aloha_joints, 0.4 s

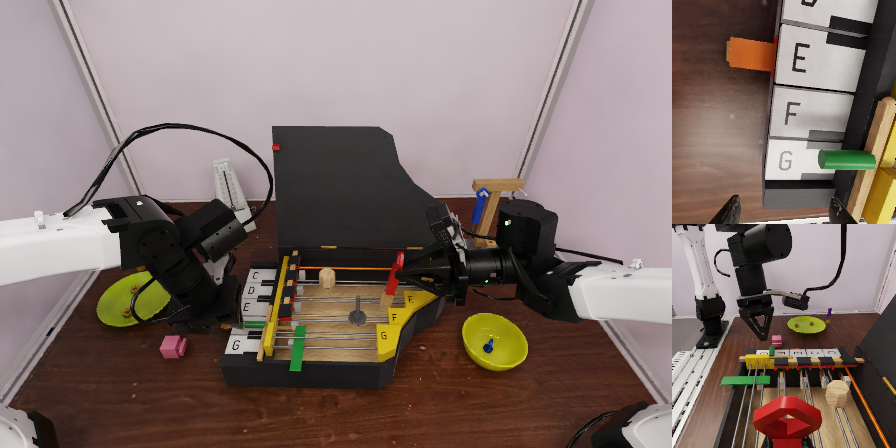R joints 29 75 35 28 -57 -11, 231 -115 220, 7 99 -12, 100 -7 0, 13. L joints -49 85 68 -61 0 -52, 201 177 129, 14 -16 -98, 6 -98 17, 52. Camera -163 -8 630, 78 -1 -62, -2 -100 -1
[-0.849, 1.477, 1.192, -1.064, -0.008, -0.914, 0.55, 0.502, 1.312, 0.603, 0.494, -0.994, -0.184, 0.14]

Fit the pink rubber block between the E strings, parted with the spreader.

[-0.628, 1.335, 1.109, -1.041, 0.109, -1.085, 0.62, 0.501, 1.306, 0.609, 0.484, -1.007, -0.173, 0.00]
